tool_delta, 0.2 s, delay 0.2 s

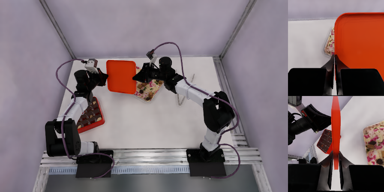R -60 715 534, -91 20 37, 41 62 67, 13. L -237 755 578, 36 27 89, 92 -25 -30, 4. Camera 966, -2 87 50, 100 2 0

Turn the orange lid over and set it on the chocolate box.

R499499500501499500487 L503499493500500500520
